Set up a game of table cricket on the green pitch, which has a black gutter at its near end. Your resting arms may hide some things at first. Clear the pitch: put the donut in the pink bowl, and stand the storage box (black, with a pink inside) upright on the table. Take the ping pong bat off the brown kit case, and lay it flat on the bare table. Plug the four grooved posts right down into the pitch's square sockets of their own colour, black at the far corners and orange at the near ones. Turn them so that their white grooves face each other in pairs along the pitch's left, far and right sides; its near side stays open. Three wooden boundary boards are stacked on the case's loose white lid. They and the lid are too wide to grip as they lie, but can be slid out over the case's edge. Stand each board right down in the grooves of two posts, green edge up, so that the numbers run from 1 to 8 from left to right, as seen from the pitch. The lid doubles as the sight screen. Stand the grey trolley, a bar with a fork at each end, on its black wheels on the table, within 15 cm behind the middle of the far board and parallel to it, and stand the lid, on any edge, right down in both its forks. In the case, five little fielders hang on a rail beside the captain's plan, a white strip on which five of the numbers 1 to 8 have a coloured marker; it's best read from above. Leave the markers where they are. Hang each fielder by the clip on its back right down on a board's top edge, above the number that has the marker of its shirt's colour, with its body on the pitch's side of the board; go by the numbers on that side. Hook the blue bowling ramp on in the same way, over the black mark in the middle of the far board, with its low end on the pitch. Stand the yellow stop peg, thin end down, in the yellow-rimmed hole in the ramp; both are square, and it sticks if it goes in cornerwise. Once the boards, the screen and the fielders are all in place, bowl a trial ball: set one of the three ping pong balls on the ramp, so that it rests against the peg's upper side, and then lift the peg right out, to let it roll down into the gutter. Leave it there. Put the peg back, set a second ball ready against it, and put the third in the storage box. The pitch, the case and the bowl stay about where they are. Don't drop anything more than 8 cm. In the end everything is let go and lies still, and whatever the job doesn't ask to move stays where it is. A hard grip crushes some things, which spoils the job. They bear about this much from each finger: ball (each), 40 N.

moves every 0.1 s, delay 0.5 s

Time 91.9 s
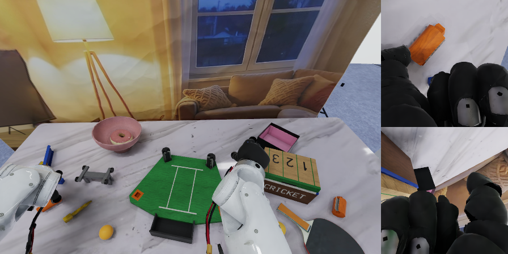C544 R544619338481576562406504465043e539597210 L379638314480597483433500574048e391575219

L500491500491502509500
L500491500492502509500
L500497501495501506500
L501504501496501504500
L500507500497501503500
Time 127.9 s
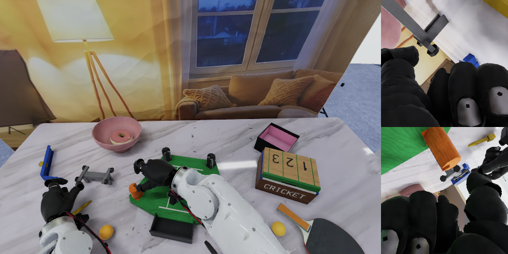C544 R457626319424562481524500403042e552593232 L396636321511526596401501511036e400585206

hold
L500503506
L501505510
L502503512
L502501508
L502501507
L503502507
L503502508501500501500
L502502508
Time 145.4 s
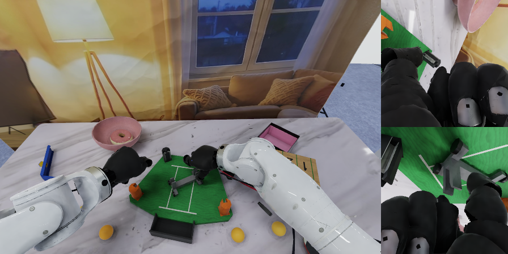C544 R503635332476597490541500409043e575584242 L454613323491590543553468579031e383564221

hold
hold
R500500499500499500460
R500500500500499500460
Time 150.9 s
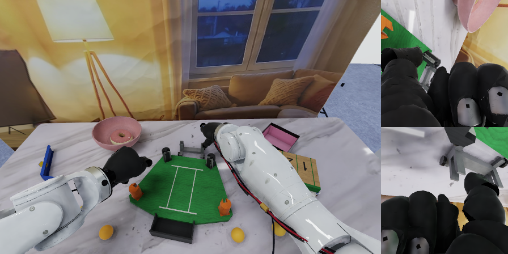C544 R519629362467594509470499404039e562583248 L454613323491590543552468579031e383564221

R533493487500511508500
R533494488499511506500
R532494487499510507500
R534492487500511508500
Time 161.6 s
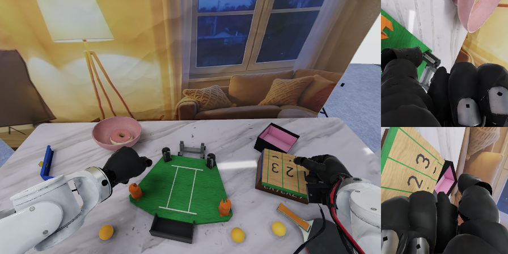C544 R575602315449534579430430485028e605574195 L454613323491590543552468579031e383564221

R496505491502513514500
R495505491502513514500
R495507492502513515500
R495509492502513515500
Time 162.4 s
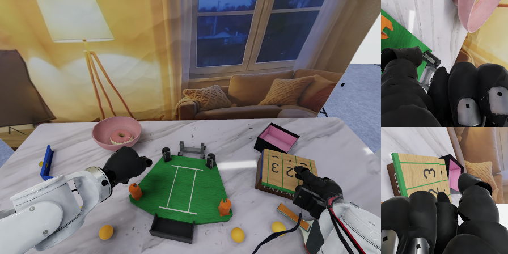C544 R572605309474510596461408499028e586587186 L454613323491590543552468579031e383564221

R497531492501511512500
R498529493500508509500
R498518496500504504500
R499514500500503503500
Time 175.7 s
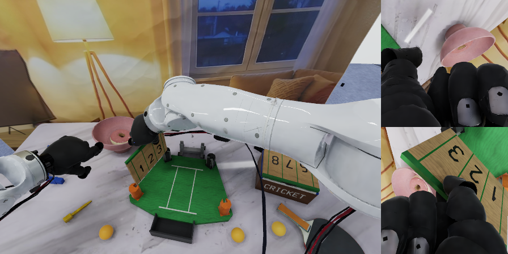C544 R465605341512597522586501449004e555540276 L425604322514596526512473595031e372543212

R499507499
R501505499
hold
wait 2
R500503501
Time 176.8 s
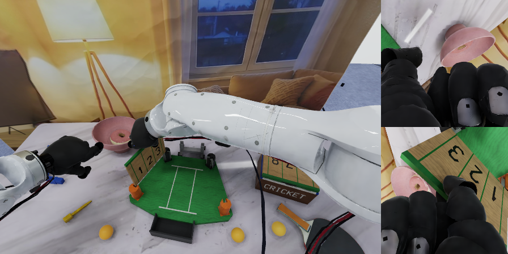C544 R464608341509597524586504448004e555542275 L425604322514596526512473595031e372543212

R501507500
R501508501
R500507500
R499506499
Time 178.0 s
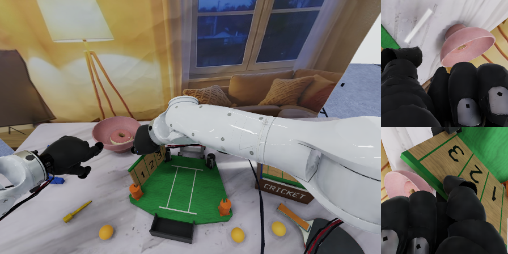C544 R464615341508597524586505449004e553546275 L425604322514596526512473595031e372543212

R500507500
R500508500
R500507500
R500507500
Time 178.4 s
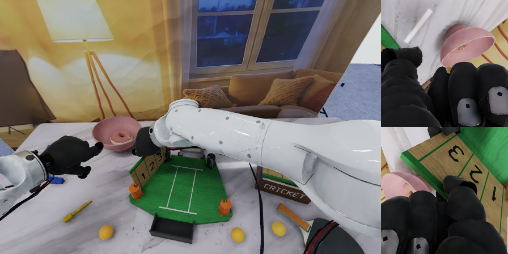C544 R464618341508597524586505449004e553547274 L425604322514596526512473595031e372543212

R500507500
R500506500
R500504499
R501503499
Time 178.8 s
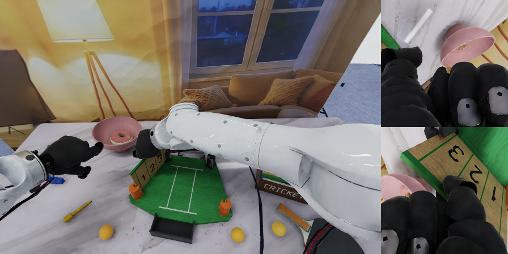C544 R464621341508597524586505449004e552548274 L425604322514596526512473595031e372543212

R501503499
R501502499
R501502500
R501502499
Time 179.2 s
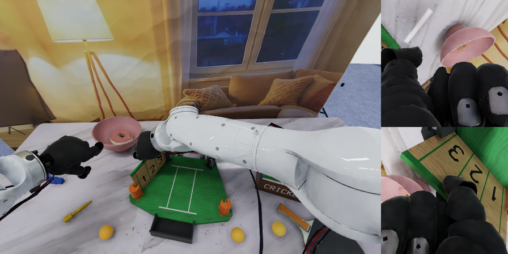C544 R464622341508597524586506449004e551549274 L425604322514596526512473595031e372543212

R501502500
R502502500
R502502500500501500530
R501502499500501500530
R501502499500500500516
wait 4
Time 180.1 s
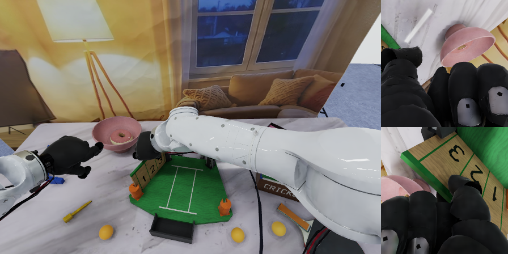C544 R464623341509597524586505448025e551549274 L425604322514596526512473595031e372543212

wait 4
R506484500499503502500
R512469500499506504500
R523475501498510507500
R529491499497513510500
R535501497496515510500
R534502495496515510500
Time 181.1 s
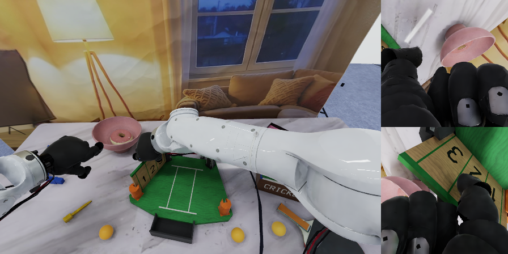C544 R465622340508597523585506447027e555549273 L425604322514596526512473595031e372543212

R533501496496515510500
R534502496495515510500
R534502497496516510500
R533501497496516510500
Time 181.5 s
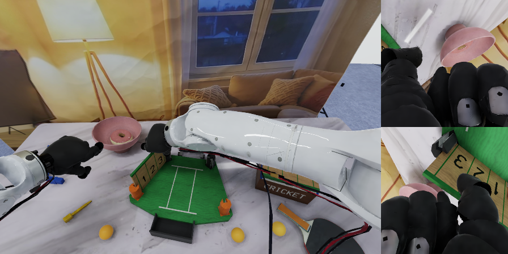C544 R477615341500598519572514432027e569549271 L425604322514596526512473595031e372543212

R532501496496515510500
R533501497496515510500
R534501497496515510500
R534501497496515510500
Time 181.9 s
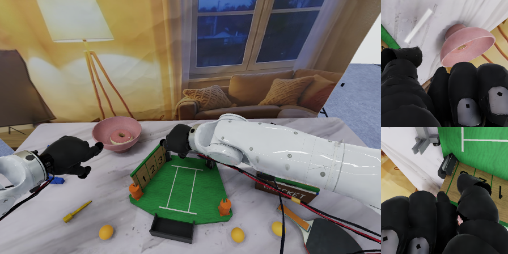C544 R491615341489598516552519417027e583553264 L425604322514596526512473595031e372543212

R533501497496515510500
R533501497496515510500
R533501497496515510500
R534501497496516510500
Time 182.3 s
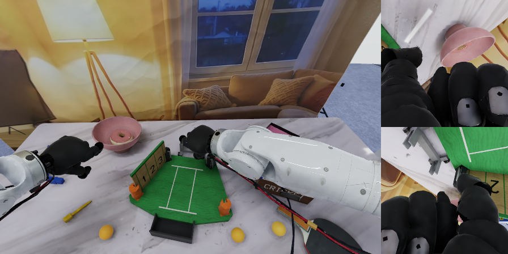C544 R505615340478596514528521406027e594555256 L425604322514596526512473595031e372543212

R534501497496516510500
R534502497497515510500
R534502498497515509500
R534502498496515509500
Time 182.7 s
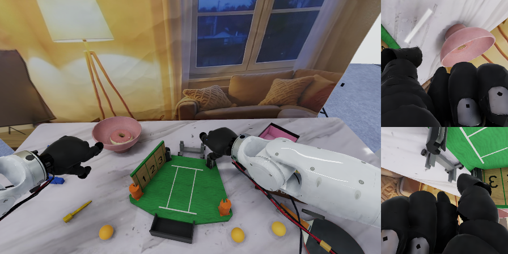C544 R517614340468594515507518402027e601557249 L425604322514596526512473595031e372543212

R533500498496515510500
R534500498496516510500
R534501498496516510500
R533501498497515510500
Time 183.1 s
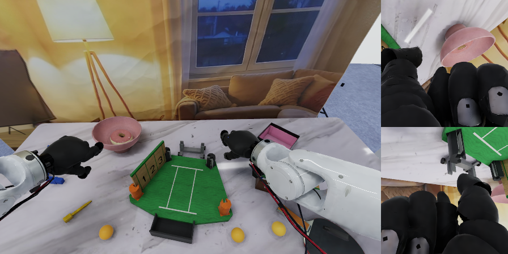C544 R533615339458589520478512403027e607557240 L425604322514596526512473595031e372543212

R534501498497515509500
R534501498496515509500
R534500498496515509500
R534500499497516509500e505502485
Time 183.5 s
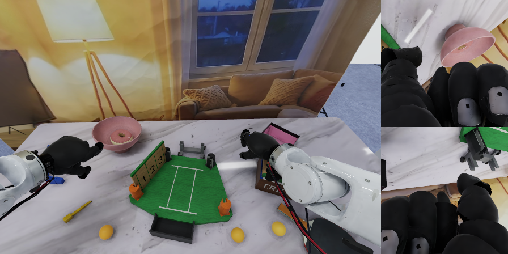C544 R547614339450583526456501410027e611557233 L425604322514596526512473595031e372543212

R534500499497516510500e504502486
R534501498496515510500
R533500498497514508500
R528500499498513507500
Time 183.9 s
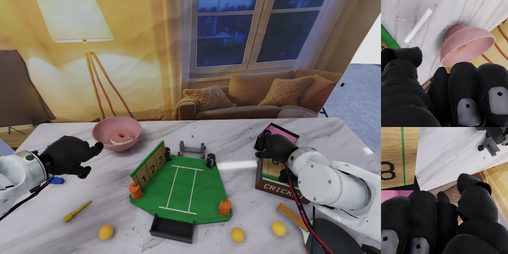C544 R561614338445577533437489423027e614556227 L425604322514596526512473595031e372543212

R523501499498510506500
R516505500498507504500
R512508500499505502500
R507510500499503502500
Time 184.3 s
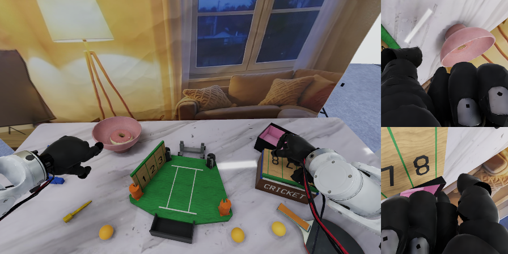C544 R574614337443570543424476439027e616555223 L425604322514596526512473595031e372543212

R505509500499502502500
R504507500499502502500
R504506500500502502500
R504506500500503502500
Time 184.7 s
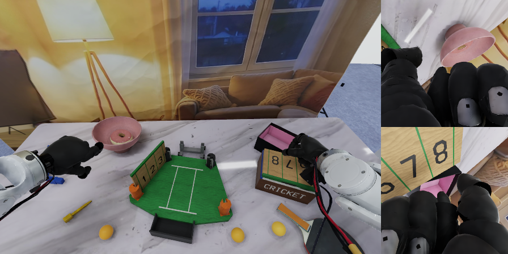C544 R581615337444568547420470449027e616555221 L425604322514596526512473595031e372543212

R504507499499503502500
R502505500
R501503500
hold
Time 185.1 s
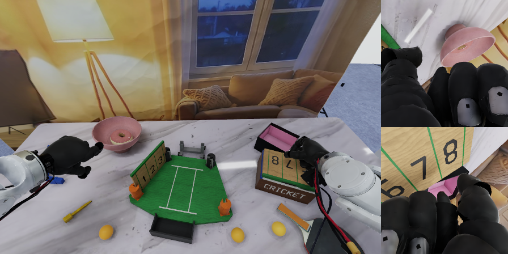C544 R583618337444567548419468451027e616556221 L425604322514596526512473595031e372543212

hold
hold
hold
hold
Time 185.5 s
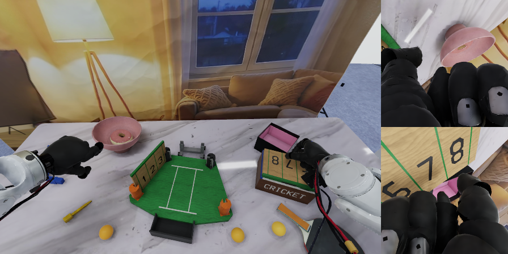C544 R585620337444567549418466453027e616557221 L425604322514596526512473595031e372543212

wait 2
R499510500500500500471
R498519499500500500471
R497519495
R497513492
R497509492
R496508491
R494506487
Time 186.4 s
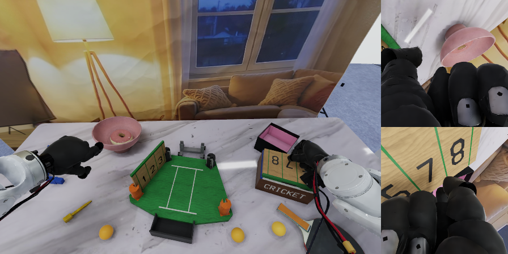C544 R584623337444566550418466453000e615558221 L425604322514596526512473595031e372543212

R493505481
R493505480
R494505482
R495505485
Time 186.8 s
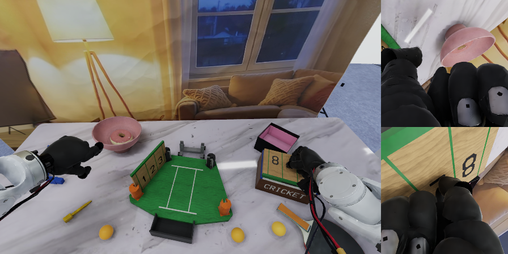C544 R584626335444566551418466454000e615559220 L425604322514596526512473595031e372543212

R497505489
R498505491
R498505490
R497505489
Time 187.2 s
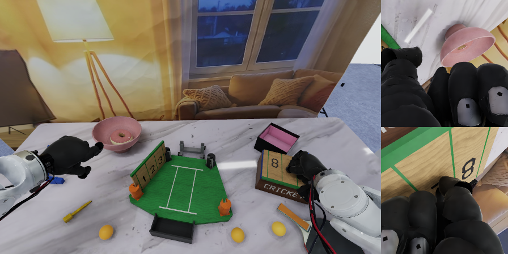C544 R581626330444566551418467453000e616558218 L425604322514596526512473595031e372543212

R497505488
R497505488
R498505491
R499505494
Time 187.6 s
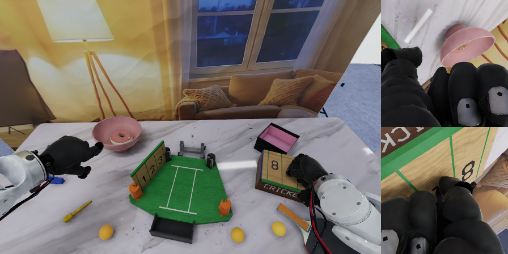C544 R580626327444566551418467453000e616557216 L425604322514596526512473595031e372543212

R499505496
R499505496
R499505496
R499505496
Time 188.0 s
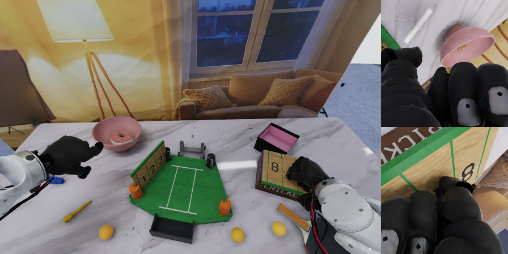C544 R579626324444566551418467453000e617556215 L425604322514596526512473595031e372543212

R499505496
R499505496
R499505496
R499487495499501502500
R498470494499503504500
R498471497502507507500
R496484497504511511500
R495495492503512513500
R494496493503511513500
R495495494503511513500
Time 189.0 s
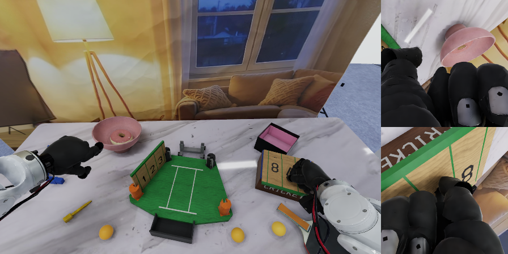C544 R579622322443565550418462456000e618555214 L425604322514596526512473595031e372543212

R495495493502512514500
R495495493502512513500
R494494494503512513500
R494495494503512513500
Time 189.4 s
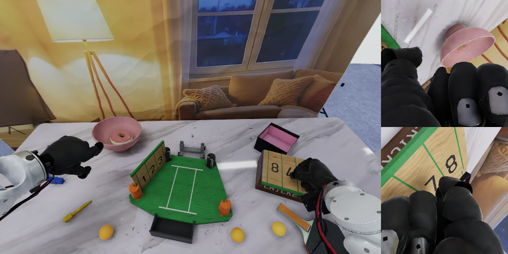C544 R578618320443552563419450468000e619553212 L425604322514596526512473595031e372543212

R494495494503512513500
R495496494503512513500
R495496494503512514500
R495496493503512514500
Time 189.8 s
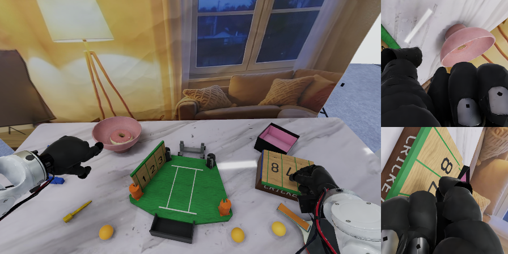C544 R576617317446539575426435481000e618556210 L425604322514596526512473595031e372543212

R495496493503512513500
R495497493502512513500
R495498494502512513500
R495498494503512513500e489518490
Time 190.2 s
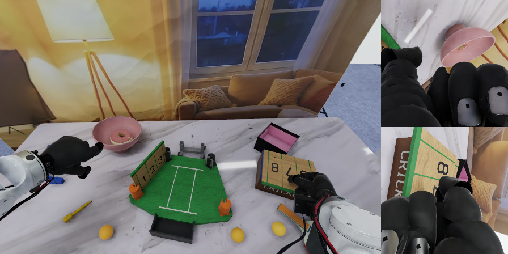C544 R575616314455526585438422491000e616559208 L425604322514596526512473595031e372543212

R495500494503512514500e488519489
R496503493503513514500
R496503494502513513500
R495506493502512514500
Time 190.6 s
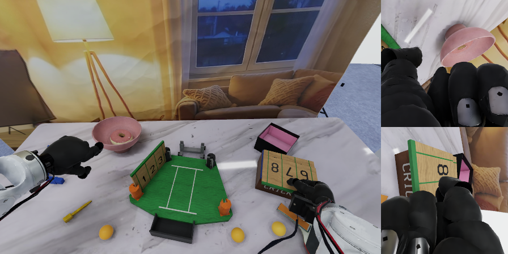C544 R573615311467516593453412498000e614564205 L425604322514596526512473595031e372543212

R495507494503513514500
R496516494502512512500
R497520495502510511500
R498519495501508508500
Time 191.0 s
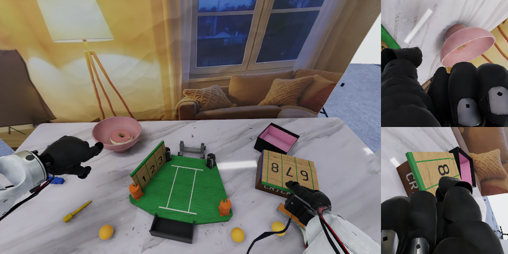C544 R571616308483507598471404502000e609571202 L425604322514596526512473595031e372543212

R500515500501506506500
R501511505501504504500e488510496
R503508506500503503500
R503506505501503502500
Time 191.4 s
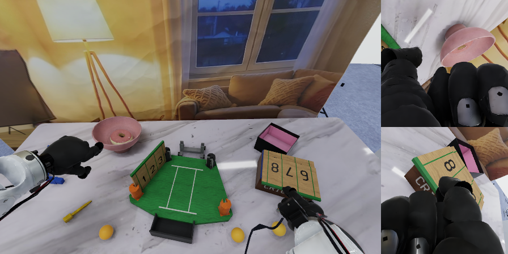C544 R570622305499502600490400502000e603577199 L425604322514596526512473595031e372543212

R503505505501502502500
R501504505501502502500
R502504506501502502500
R502503505501502502500
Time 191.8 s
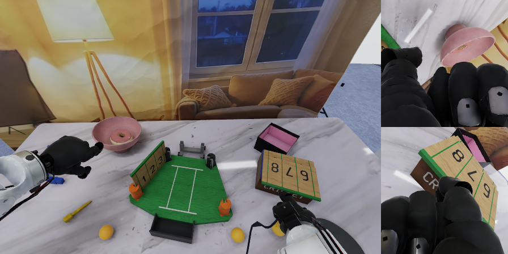C544 R569627306505502600497400502000e599580197 L425604322514596526512473595031e372543212

R502501503
R501498503
R501498503
R501498502
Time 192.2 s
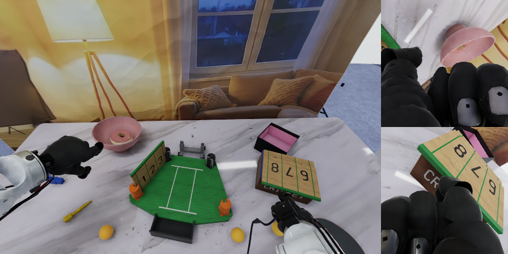C544 R570630307508501600500400501000e597582197 L425604322514596526512473595031e372543212

R500498502
R500498502
hold
hold
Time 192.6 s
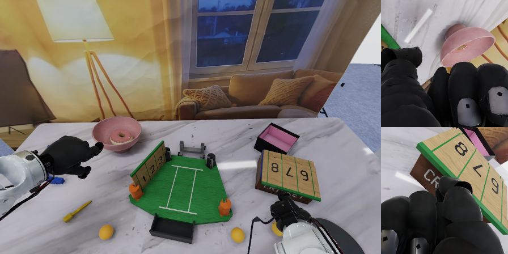C544 R570631308509501600501400501000e597583197 L425604322514596526512473595032e372543212

hold
R500500500500500500532
R500500500500500500532
R500500500500500500518
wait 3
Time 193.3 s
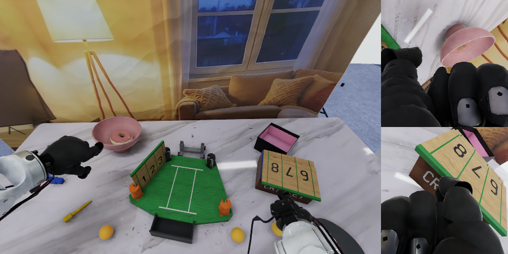C544 R570630308509501600501400501012e597583198 L425604322514596526512473595032e372543212

hold
R502500504
R503500508501500499500
R503500509
